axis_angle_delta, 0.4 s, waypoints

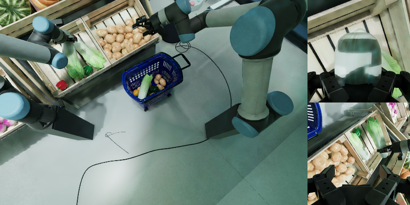R 457 46 773, 4 82 -58, -19 57 80, 84. L 489 517 649, 42 11 -90, 20 -98 -3, 50. Camera -221 -29 1475, 33 -1 -94, -1 -100 0

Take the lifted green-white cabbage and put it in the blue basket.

right position: 0.0 0.0 0.0; rotation: 0.62 0.62 0.49 0.1; gripper: 8.5
left position: 6.3 -19.7 2.4; rotation: -0.98 -0.10 -0.16 32.1; gripper: 1.1
